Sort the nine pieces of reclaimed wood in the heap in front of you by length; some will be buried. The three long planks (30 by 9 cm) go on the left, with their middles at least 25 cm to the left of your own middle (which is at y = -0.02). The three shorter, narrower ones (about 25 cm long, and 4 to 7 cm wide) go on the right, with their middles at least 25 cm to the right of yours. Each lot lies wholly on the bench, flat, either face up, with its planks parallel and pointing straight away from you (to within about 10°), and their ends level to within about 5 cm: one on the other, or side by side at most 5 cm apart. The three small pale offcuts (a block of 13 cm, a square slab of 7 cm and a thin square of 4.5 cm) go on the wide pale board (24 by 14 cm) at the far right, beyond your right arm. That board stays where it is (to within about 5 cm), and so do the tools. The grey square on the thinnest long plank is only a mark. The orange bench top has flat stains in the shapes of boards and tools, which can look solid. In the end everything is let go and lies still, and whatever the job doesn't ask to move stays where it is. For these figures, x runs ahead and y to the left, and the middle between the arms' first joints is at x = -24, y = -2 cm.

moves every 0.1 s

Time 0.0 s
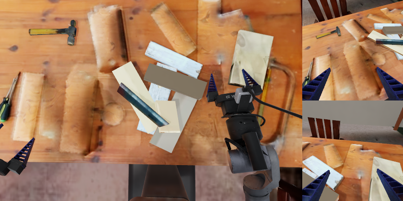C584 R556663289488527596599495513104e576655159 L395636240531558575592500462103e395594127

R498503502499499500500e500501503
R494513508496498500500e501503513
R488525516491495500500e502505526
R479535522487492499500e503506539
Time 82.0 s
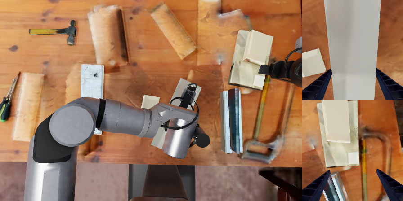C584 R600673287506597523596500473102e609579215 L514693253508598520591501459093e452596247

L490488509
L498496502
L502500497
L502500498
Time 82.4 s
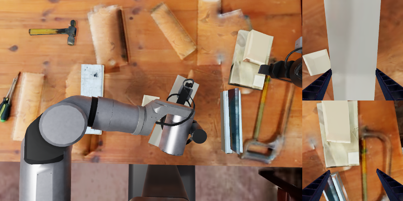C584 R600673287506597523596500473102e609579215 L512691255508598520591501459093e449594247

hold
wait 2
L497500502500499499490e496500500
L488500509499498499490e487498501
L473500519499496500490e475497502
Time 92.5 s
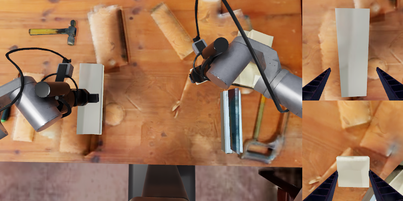C584 R546687294493598518595501532066e584588238 L425677270502598521600499498103e385578214

R633489513501555500490e551493468
R609490500501544499490e538494472
R566493495500527499490e521497482
R525497498500510500490e508499493
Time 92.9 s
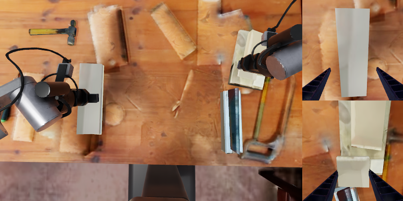C584 R584684295504598520598500479066e598586229 L425677270502598521600499498103e385578214

R503500501
hold
hold
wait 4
R500508500
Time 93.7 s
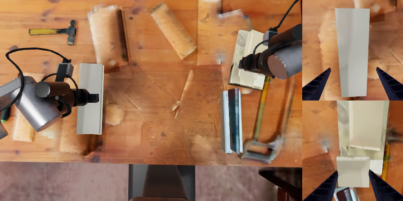C584 R584684295504598520598501478066e598587229 L425677270502598521600499498103e385578214

R500517500
R499525499
R500528498
R501523498
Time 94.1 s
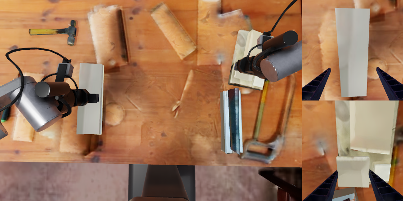C584 R584693296503598520598501479066e597591230 L425677270502598521600499498103e385578214

R502516498
R501510500
R501508499
R501504499500500499514
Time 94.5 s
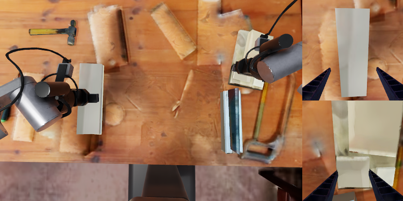C584 R584697295504598520598501478066e596594231 L425677270502598521600499498103e385578214

R501502499500500499511
R499501499500500500509
hold
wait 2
R499494499
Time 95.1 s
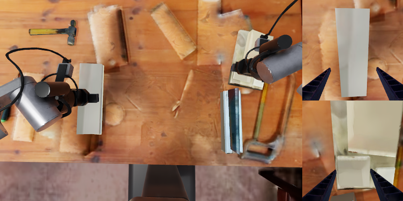C584 R584697295504598520598500478076e596593230 L425677270502598521600499498103e385578214

R499486500
R500469501
R499457501
R499451503501500500527
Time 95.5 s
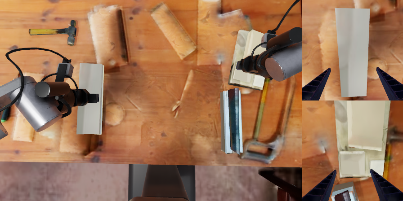C584 R584685295505598520598500478081e598587228 L425677270502598521600499498103e385578214

R498452502500499500527
R498471502500500500516
R498490502
hold
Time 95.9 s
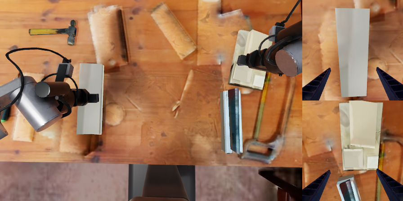C584 R584675295504598520598500478102e599582227 L425677270502598521600499498103e385578214

hold
hold
hold
hold
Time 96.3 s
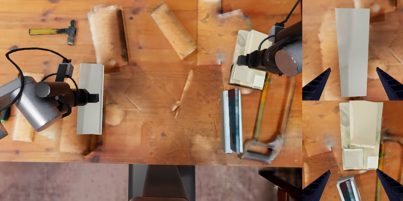C584 R584675295504598520598500478102e599582227 L425677270502598521600499498103e385578214

hold
hold
hold
hold
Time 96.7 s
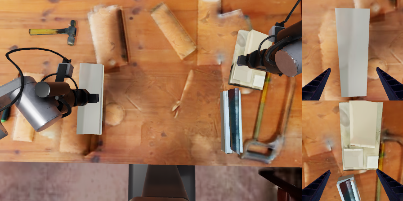C584 R584675295505598520598500478102e599582227 L425677270502598521600499498103e385578214

hold
hold
hold
hold
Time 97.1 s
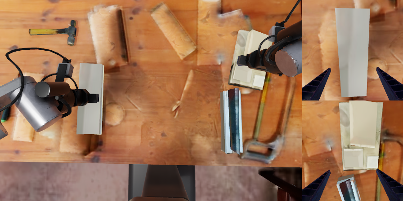C584 R584675295505598520598500478102e599582227 L425677270502598521600499498103e385578214

done
